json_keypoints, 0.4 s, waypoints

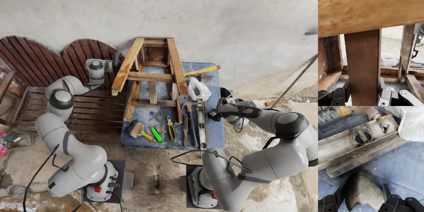R 464 -428 9, 18 42 -89, 92 -40 0, 68. L 731 164 188, 9 -97 -21, -99 -11 12, 48. Camera -21 -47 1244, 40 3 -92, 5 -100 -1
{"right": {"points": [442.0, -478.6, 115.8, 424.0, -410.6, 9.1, 504.2, -445.7, 9.2]}, "left": {"points": [720.7, 281.3, 212.9, 697.5, 160.5, 192.3, 764.8, 168.2, 184.0]}}

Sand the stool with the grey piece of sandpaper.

{"right": {"points": [441.5, -483.0, 162.5, 441.3, -423.1, 55.9, 484.9, -441.7, 55.9]}, "left": {"points": [720.6, 279.3, 211.9, 717.0, 160.8, 188.8, 744.9, 164.0, 185.4]}}
